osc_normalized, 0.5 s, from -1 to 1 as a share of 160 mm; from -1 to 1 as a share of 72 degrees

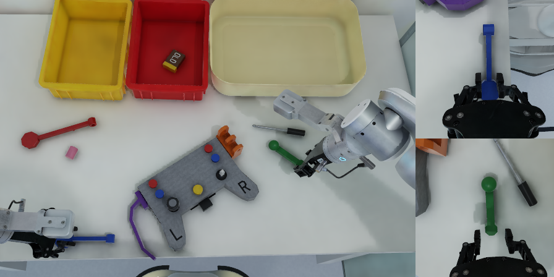R 435 -228 47, 14 15 -98, 77 -63 1, 37. L 271 251 42, 1 -52 -85, -100 -2 0, 22. Camera 162 5 857, 37 -3 -93, 2 -100 3

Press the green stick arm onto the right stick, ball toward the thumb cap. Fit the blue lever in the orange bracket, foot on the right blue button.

[0.025, 0.016, -0.147, -0.001, 0.000, 0.000, -0.09, 0.001, -0.079, -0.135, 0.000, 0.000, 0.000, 0.40]
